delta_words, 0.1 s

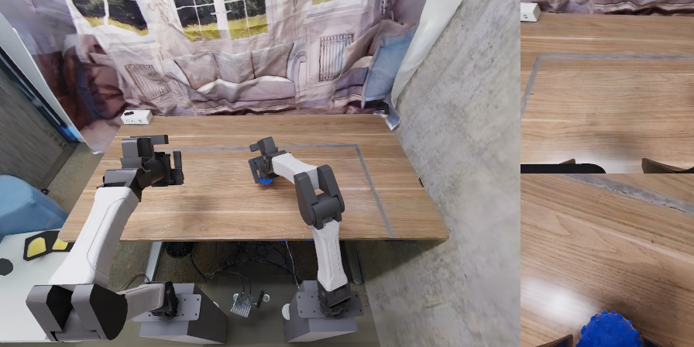R 18 790 592, -20 83 53, 93 -1 37, 73. L -297 591 445, 0 66 75, 100 -3 3, 74. Camera 814, -1 79 62, 100 1 0

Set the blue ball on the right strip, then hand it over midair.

R left 1 down 5 away 6 tipaway 1 L right 0
